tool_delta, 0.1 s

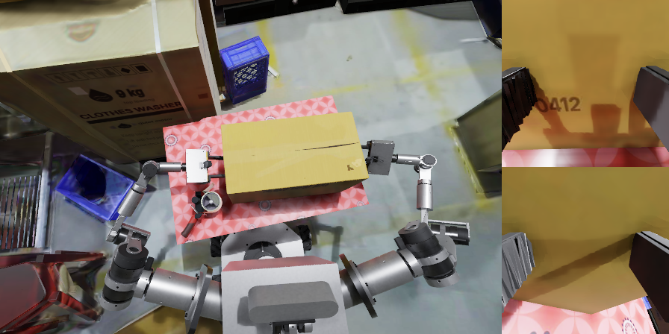R 436 978 343, -94 29 18, -5 -64 76, 71. L -119 979 291, 94 34 10, 11 1 -99, 72. Camera 1116, 0 96 28, 100 0 0

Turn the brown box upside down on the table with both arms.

R502498500500500500501 L501498501500500500500
